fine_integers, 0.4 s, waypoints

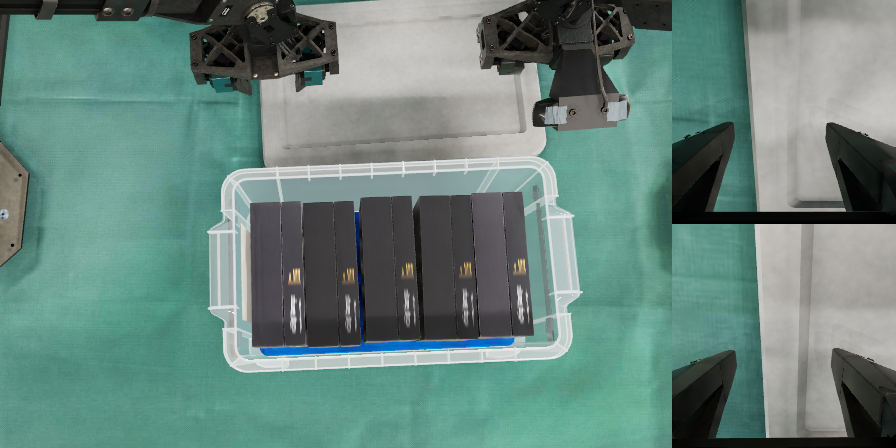R 176 -205 32, 0 -1 -100, -8 100 -1, 51. L 154 92 30, -1 0 -100, 9 -100 0, 49. Camera -153 9 790, 18 1 -98, 1 -100 -1
17614,-20529,3237,-1319,31355,-103,5086,15407,9197,3046,31356,1382,-94,4941

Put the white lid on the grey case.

17634,-20576,1949,-1361,31337,-97,4980,15433,9536,1372,31456,1490,-166,4986
